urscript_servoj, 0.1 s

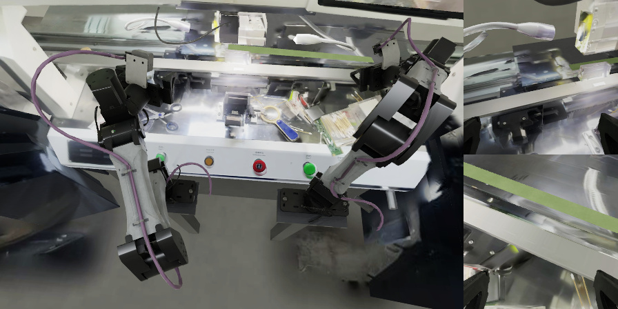R joints -36 94 68 -34 -43 -48, 379 -359 185, 69 35 -63, 42 -91 -3, 78. L joints 25 28 30 -20 37 12, 250 236 276, 94 -22 -24, -23 -97 -1, 90. Camera -204 0 826, 39 3 -92, 9 -100 0
servoj([-0.6211, 1.6436, 1.1819, -0.5863, -0.7555, -0.8315]) # right
rq_move(34) # right
servoj([0.4399, 0.4875, 0.5206, -0.3419, 0.6441, 0.2028]) # left
rq_move(0) # left

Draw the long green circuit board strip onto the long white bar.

servoj([-0.5168, 1.9569, 1.5162, -0.8434, -0.8554, -1.1958]) # right
rq_move(48) # right
servoj([-0.0592, 0.3366, 0.3520, -0.0476, 0.1737, 0.0080]) # left
